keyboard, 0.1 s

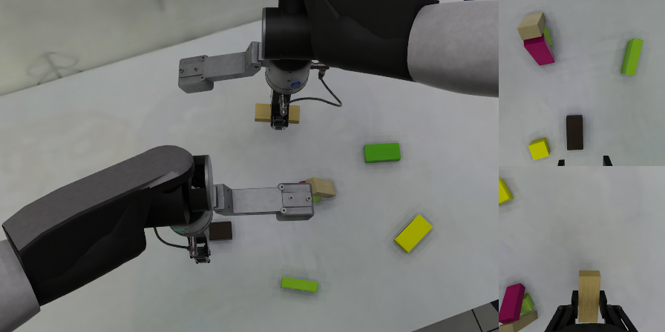R 44 907 344, 0 100 0, 6 0 100, 25. L -68 898 152, 3 100 0, 8 -1 -100, 50. Camera 980, 0 96 27, 100 0 0

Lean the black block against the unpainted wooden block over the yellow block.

R> d1 w2 x9 L> d1 f1 w2
